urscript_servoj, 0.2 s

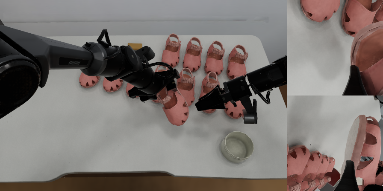R joints -6 126 -54 67 66 80, 290 -145 167, -11 84 -53, -59 37 71, 64. L joints -38 124 -71 -51 18 -3, 338 -45 161, 21 -51 -84, 9 -84 53, 55. Camera -8 24 712, 52 -1 -86, -3 -100 0
servoj([-0.1068, 2.2003, -0.9366, 1.1770, 1.1458, 1.3942]) # right
rq_move(91) # right
servoj([-0.6714, 2.1616, -1.2445, -0.8902, 0.3162, -0.0477]) # left
rq_move(113) # left

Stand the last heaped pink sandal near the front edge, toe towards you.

servoj([-0.1237, 2.1444, -0.9660, 1.0623, 1.1429, 1.2818]) # right
rq_move(75) # right
servoj([-0.7140, 2.2329, -1.3748, -0.5310, 0.4431, -0.4548]) # left
rq_move(217) # left
